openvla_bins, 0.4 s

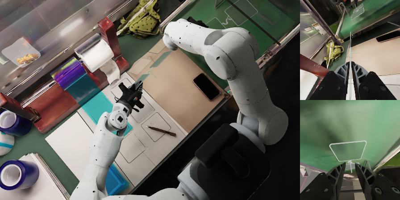R 265 -317 1066, 63 -27 72, -53 -83 15, 25. L -48 -78 1115, 42 -66 62, 65 70 31, 3. Camera 1225, 0 -29 -96

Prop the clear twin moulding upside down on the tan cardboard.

161 111 145 127 148 123 78 159 110 186 158 100 143 0
